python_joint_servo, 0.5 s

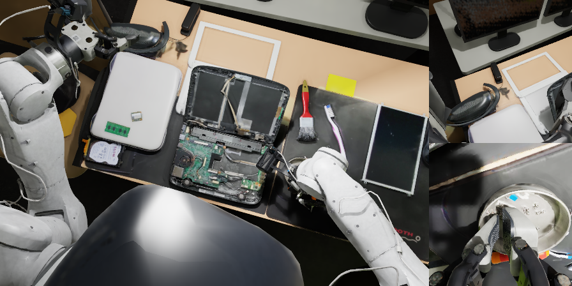R joints -28 -44 3 -96 -38 -23 68, 352 -187 14, 0 5 -100, 98 -17 0, 3. L joints 83 -86 -123 -127 51 -33 -63, 458 338 356, 93 -27 -25, -28 -96 1, 120. Camera 190 -8 1045, 16 7 -99, 41 -91 0
right.servo_j([-0.497, -0.776, 0.058, -1.671, -0.669, -0.395, 1.186])
right.gripper.move(0.003)
left.servo_j([1.447, -1.492, -2.138, -2.220, 0.886, -0.576, -1.099])
left.gripper.move(0.120)

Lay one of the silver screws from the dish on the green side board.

right.servo_j([-0.473, -0.756, 0.066, -1.713, -0.636, -0.395, 1.220])
right.gripper.move(0.000)
